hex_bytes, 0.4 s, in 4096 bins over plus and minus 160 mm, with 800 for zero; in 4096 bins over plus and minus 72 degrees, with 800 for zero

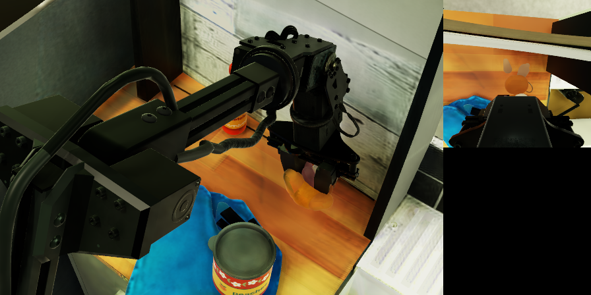R 93 543 374, 12 99 -7, 82 -14 -56, 19. Camera 624, 0 80 60, 100 0 0

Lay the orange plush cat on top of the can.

3BA7616818987FA7FDBF2
